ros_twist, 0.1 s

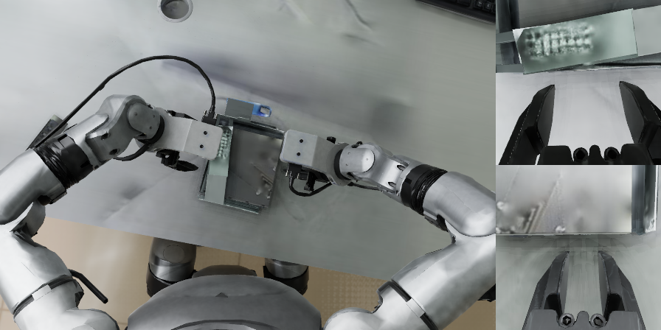R 240 -127 27, 13 56 -82, 97 -24 -1, 25. L 262 40 39, -12 -52 -84, -97 23 0, 57. Camera 151 3 718, 12 -8 -99, -1 -100 7

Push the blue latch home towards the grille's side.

right_twist: {linear: {x: 0.132, y: -0.019, z: 0.060}, angular: {x: 0.32, y: -0.06, z: -0.06}}
right_gripper: {position: 0.000}
left_twist: {linear: {x: 0.010, y: -0.094, z: 0.060}, angular: {x: -0.20, y: 0.04, z: -0.01}}
left_gripper: {position: 0.056}
